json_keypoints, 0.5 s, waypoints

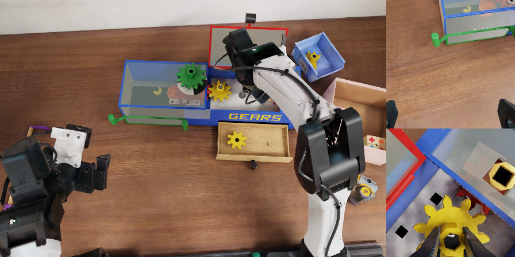R 451 -182 110, 28 -38 -88, -84 -55 -3, 20. L 247 250 215, 67 -18 -72, -25 -97 1, 84. Camera 28 23 885, 37 -1 -93, -5 -100 -1
{"right": {"points": [417.3, -136.2, 215.5, 467.6, -171.5, 110.5, 434.5, -193.1, 109.4]}, "left": {"points": [166.4, 271.4, 301.4, 233.7, 199.5, 215.1, 259.9, 300.6, 214.6]}}

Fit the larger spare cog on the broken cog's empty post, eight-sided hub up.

{"right": {"points": [421.6, -135.9, 194.6, 462.2, -175.1, 87.8, 439.6, -189.9, 88.1]}, "left": {"points": [166.3, 271.2, 301.4, 233.6, 199.0, 215.2, 260.0, 300.7, 214.7]}}
